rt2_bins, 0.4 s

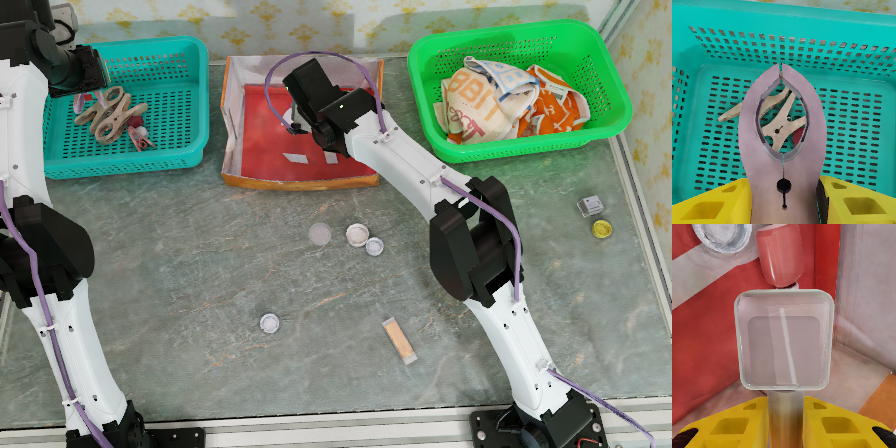R 536 -57 89, 62 -24 -75, 73 -16 66, 15. L 576 387 184, 52 10 -85, 20 -98 0, 32. Camera 1 -2 858, 39 -1 -92, -6 -100 -1

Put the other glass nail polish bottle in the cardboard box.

0 127 125 97 111 147 132 231 126 108 134 128 129 122 183
